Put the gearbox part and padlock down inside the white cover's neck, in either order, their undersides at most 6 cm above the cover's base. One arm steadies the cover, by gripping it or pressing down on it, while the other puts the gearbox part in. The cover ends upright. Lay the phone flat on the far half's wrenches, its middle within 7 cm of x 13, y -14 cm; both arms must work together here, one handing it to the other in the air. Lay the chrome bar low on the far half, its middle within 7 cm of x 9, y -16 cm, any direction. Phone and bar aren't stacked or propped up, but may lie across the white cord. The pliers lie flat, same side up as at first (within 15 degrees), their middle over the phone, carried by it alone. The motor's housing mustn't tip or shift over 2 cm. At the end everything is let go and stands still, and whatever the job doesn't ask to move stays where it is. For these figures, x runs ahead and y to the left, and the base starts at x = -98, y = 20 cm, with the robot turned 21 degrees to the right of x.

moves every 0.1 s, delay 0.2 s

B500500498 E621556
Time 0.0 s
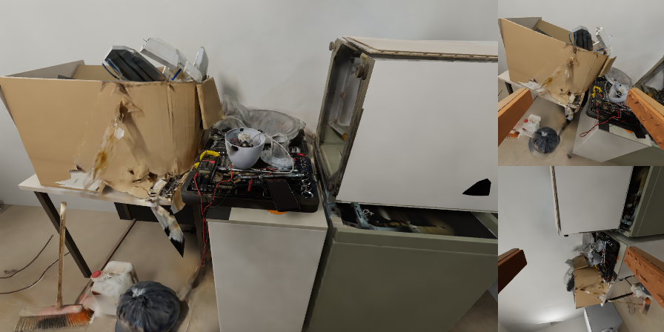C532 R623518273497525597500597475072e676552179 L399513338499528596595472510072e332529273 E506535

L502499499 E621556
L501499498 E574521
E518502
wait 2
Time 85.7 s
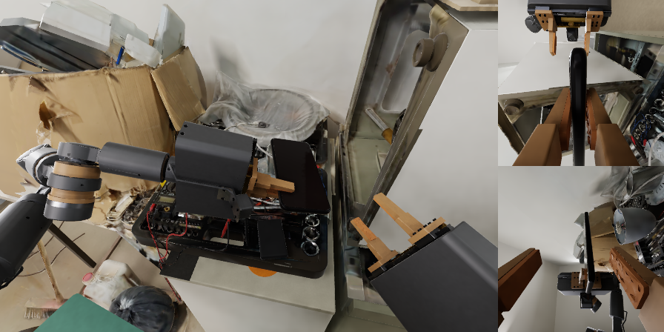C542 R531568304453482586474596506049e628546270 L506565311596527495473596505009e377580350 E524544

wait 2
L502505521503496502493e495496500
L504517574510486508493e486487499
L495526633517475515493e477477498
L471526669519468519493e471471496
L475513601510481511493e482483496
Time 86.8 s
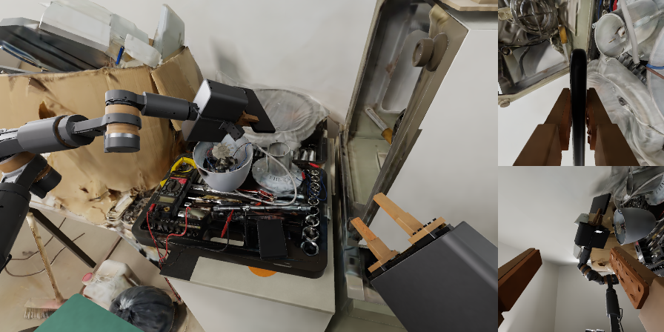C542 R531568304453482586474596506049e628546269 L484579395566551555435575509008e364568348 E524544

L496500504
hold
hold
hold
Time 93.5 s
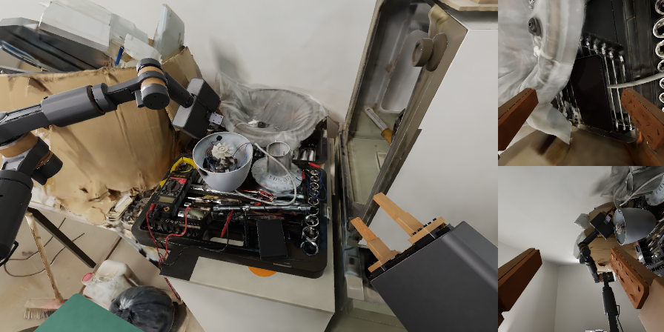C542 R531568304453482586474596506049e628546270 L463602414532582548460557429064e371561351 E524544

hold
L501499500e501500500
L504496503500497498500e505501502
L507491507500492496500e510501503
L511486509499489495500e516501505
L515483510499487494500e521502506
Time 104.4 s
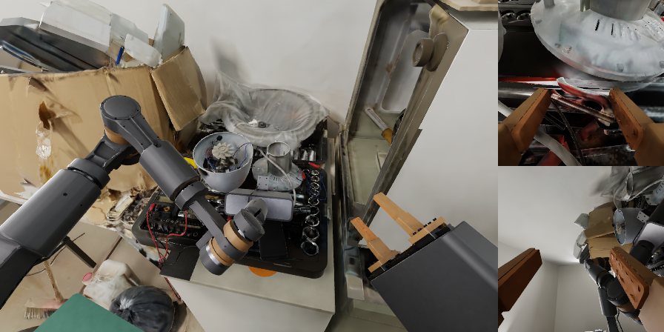C542 R531568304453482586474596506049e628546269 L496623360510561578599504484044e433557350 E524544

L501492501515501498490
L501490503516501497490
L502489505513501498490
L502491507510501499490
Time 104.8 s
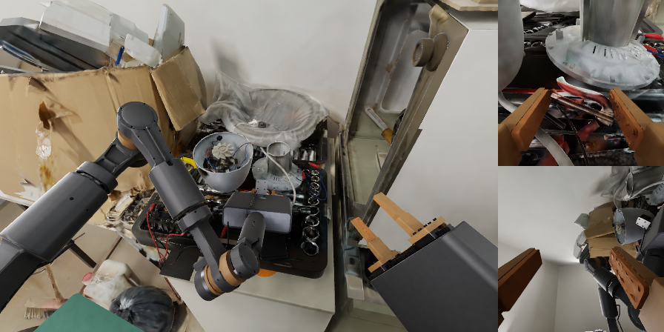C542 R531568304453482586474596506049e628546269 L497619360513540591599503484044e439559348 E524544

L502490507509501499490
L502490506505500500490
L502488507
L502487507
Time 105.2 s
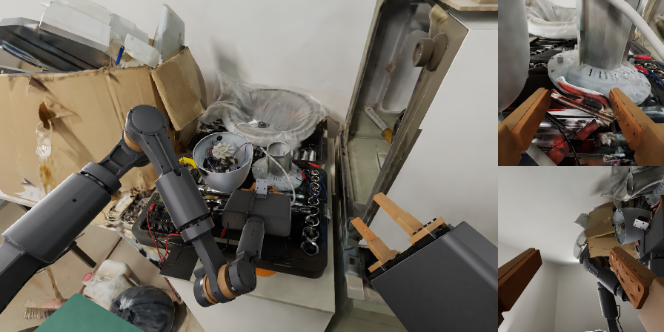C542 R531568304453482586474596506049e628546269 L497616362515529594598504483044e442558347 E524544

L502492504
L501497501
hold
hold
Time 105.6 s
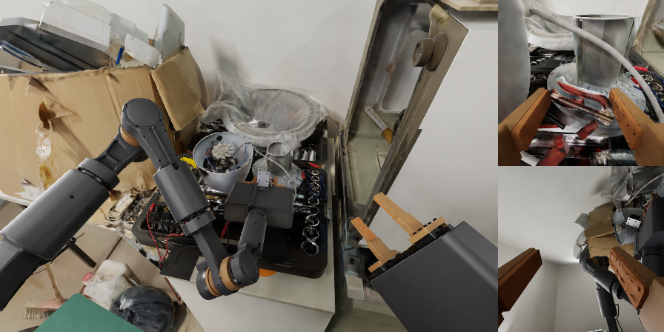C542 R531568304453482586474596506049e628546269 L498612364515528595598504483044e442556347 E524544

L502496500e500501500
L508486500501500498490e500501500
L514473500502499495490e500501500
L516461500502497493490e500502500
L515451502501496492490e499503500
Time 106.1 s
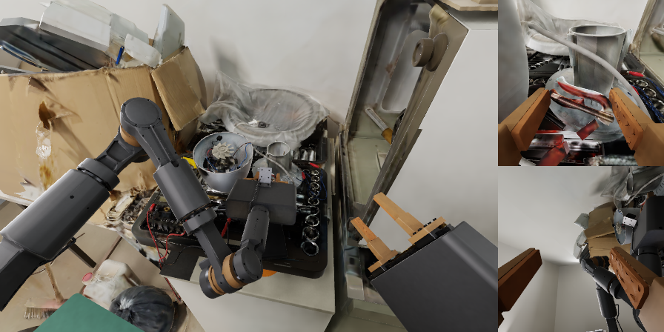C542 R531568304453482586474596506049e628546269 L501605365515526595599501484044e441556347 E524544

L511446504499495492490e497504501
L504444507498493491490e498505501
L496446510496491492490e498506500
L489451512493490493490e498507501
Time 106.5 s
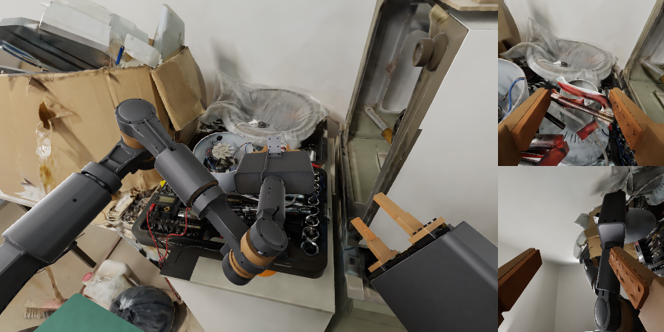C542 R531568304453482586474596506049e628546269 L505582367510524597599490493044e440558347 E524544

L483459514492491494490e498507501
L479468514491492495490e497508501
L478476513490492496490e498507501
L480484512490493497490e499506501
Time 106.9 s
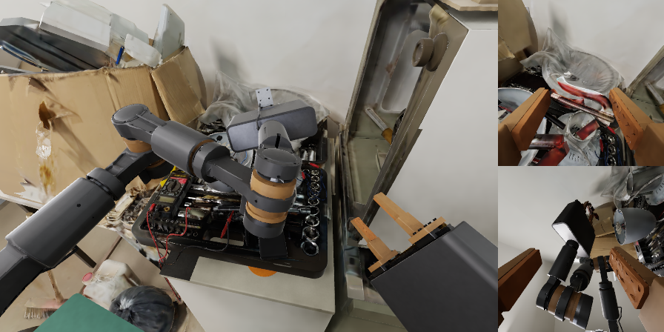C542 R531568304453482586474596506049e628546269 L498563373498535594598481508044e439560348 E524544

L484490508492496498490e499505501
L491495504496498499490e499503501
L497499502e500501500
hold
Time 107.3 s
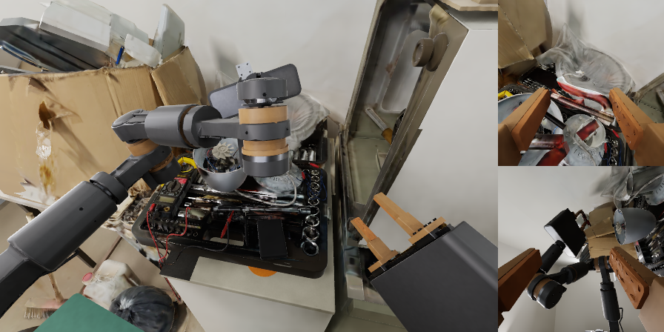C542 R531568304453482586474596506049e628546269 L491558376493545589596480518044e438562348 E524544

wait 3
L499506507499500501490e496500502
L496522525495498505490e486502507
L487543547491495508490e473503511
L473562564487493509490e461505514
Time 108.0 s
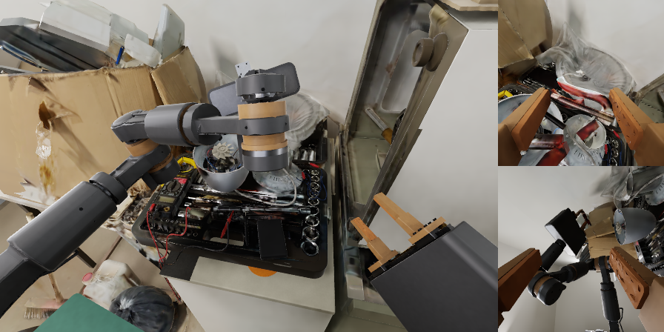C542 R531568304453482586474596506049e628546269 L491562381491548587597484519044e434563349 E524544

L456574571484491508490e454507514
L444576568484489505490e453507512
L437571560485488502490e456506508
L443556544488489500490e464505505
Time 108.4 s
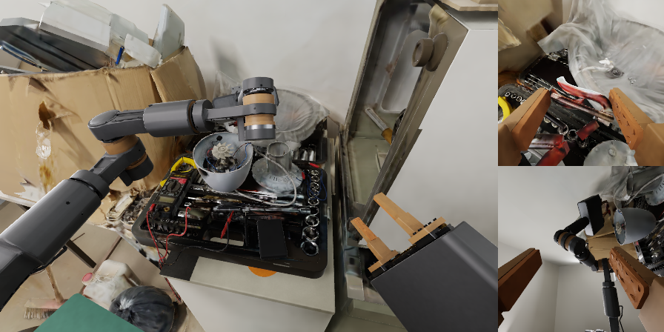C542 R531568304453482586474596506049e628546269 L475593409476565573595500532044e419565354 E524544

L463533524493493500490e478503502
L484511509498497500490e491501501
L497501501
hold
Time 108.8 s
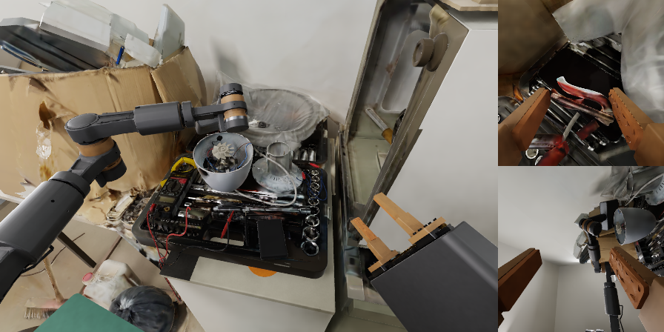C542 R531568304453482586474596506049e628546269 L458609422468573561591504542044e408567356 E524544

hold
hold
L499504505501503500490
L499508510502505499490
L498507507501504499490
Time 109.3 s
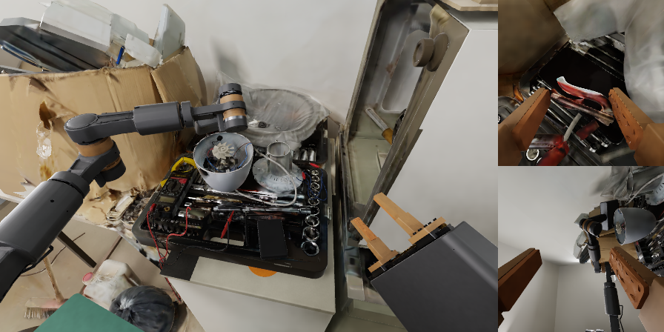C542 R531568304453482586474596506049e628546269 L459609422471572563592503540044e406567356 E524544

L498506507501504500490
L499508510501505500490
L499506508501504500490
L498507508501504500490
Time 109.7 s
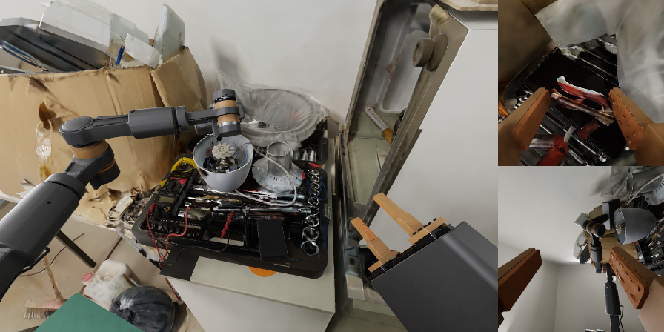C542 R531568304453482586474596506049e628546269 L458612426476571566594502533044e403569356 E524544

L498508510501505500490
L498506507501504500490
L499507507501504500490
L499508510501505499490
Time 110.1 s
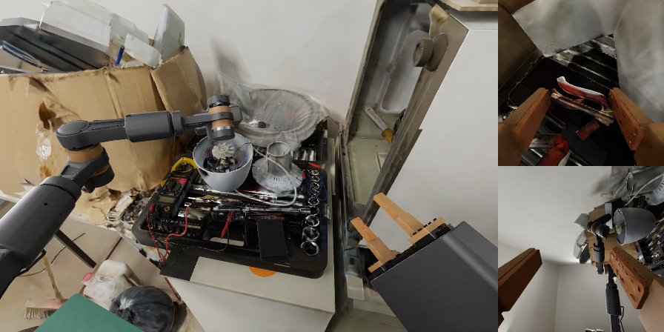C542 R531568304453482586474596506049e628546269 L458615430480570569596501527044e399571355 E524544

L498507508501504499490
L498505503
L499504501
L500504501
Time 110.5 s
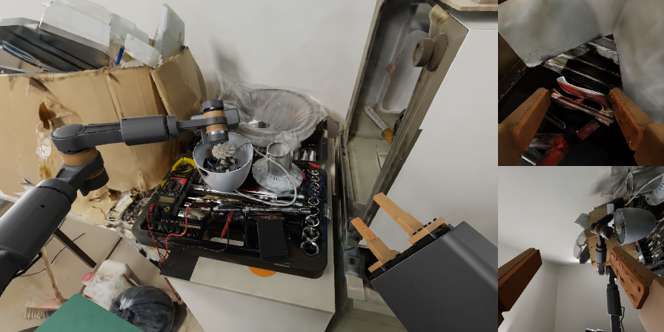C542 R531568304453482586474596506049e628546269 L457618433484569571598500522044e396572355 E524544

L500504501500501500490
L500504500
L499504500
L499503501
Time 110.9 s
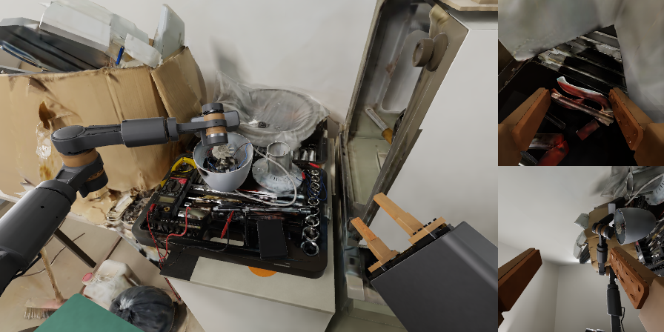C542 R531568304453482586474596506049e628546269 L457619433485569571598500521044e396573355 E524544

L500501500
L500500500500500500514
L500500500500500500514
L500500500500500500508
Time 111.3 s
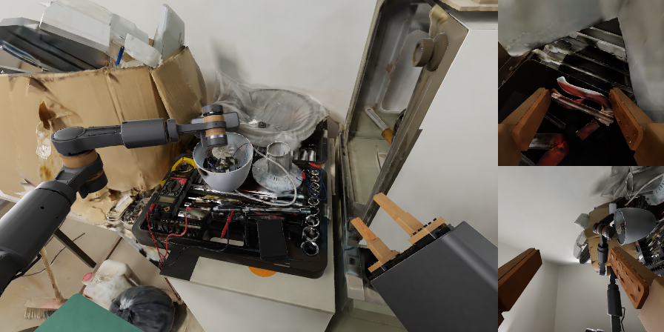C542 R531568304453482586474596506049e628546269 L457620433486569571598500520049e396574355 E524544

hold
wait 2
L500496499
L500491499
L500489498500499501500
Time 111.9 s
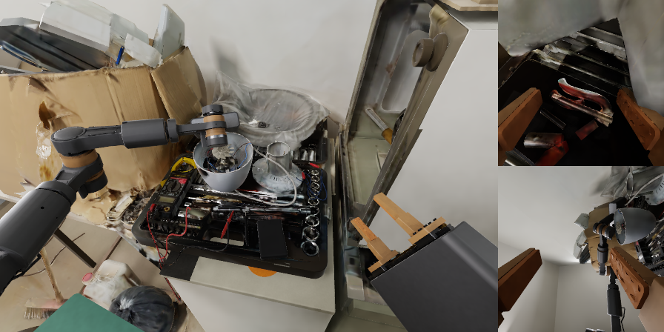C542 R531568304453482586474596506049e628546269 L457620433485569571598500520057e396573355 E524544

L500488497
L500490494499496500500
L501491491499494500500
L503491490499495500500
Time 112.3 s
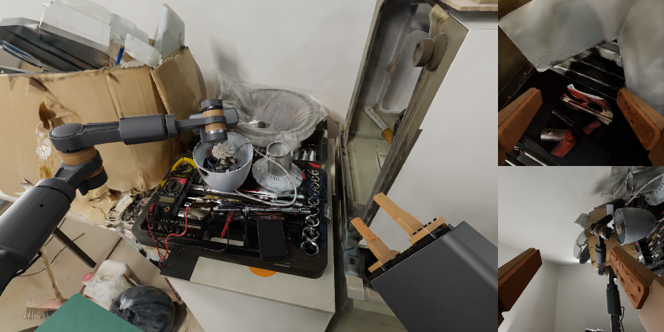C542 R531568304453482586474596506049e628546269 L456615432482569570597501524057e397571355 E524544

L502492489498495500500
L502492489498494500500
L502491490499494501500
L502491489499494501500
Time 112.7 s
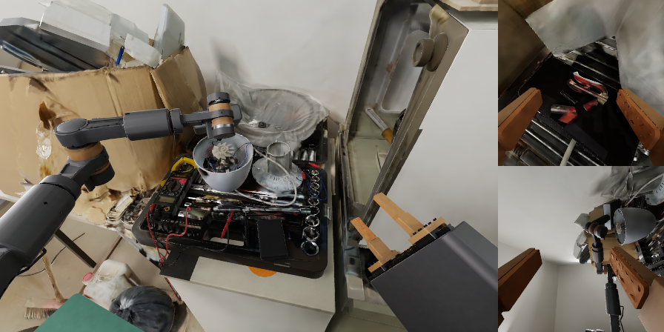C542 R531568304453482586474596506049e628546269 L457612427476571566595502532057e401569356 E524544

L502492489498494500500
L502492489498495500500
L501495494
L501498499
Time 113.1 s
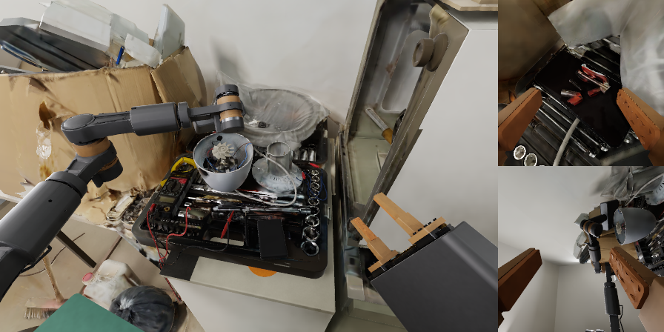C542 R531568304453482586474596506049e628546269 L458608422469572562591504540057e406567356 E524544

hold
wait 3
L505498498500502501500e503498500
L520491491499509505500e510490500
L537481481498518509500e518479499
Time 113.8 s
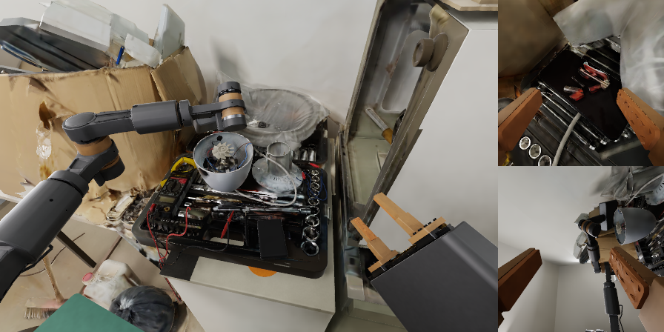C542 R531568304453482586474596506049e628546269 L459607421470572562591504540057e408564356 E524544

L549474471497526514500e524470497
L554470463497531519500e530463494
L554469456498533522500e533458491
L548470453499533526500e533455486
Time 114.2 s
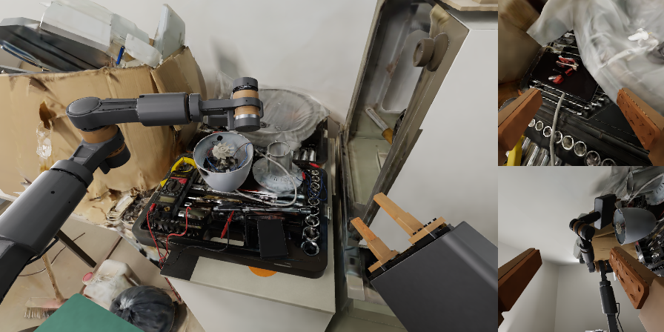C542 R531568304453482586474596506049e628546269 L478598410478571567596526504057e417554354 E524544

L539475453501532528500e532455483
L529479455501529529500e529457480
L519484461502524528500e526463479
L511488469502520524500e520469481
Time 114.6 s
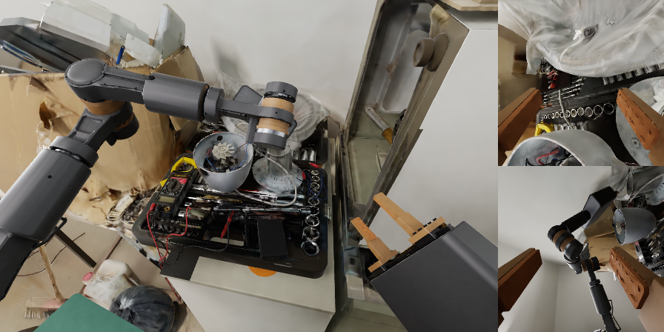C542 R531568304453482586474596506049e628546269 L496588390484565575568562461057e430537348 E524544

L505492478501514519500e514477484
L502495488501507511500e509486490
L501497497501503503500e503495496
hold
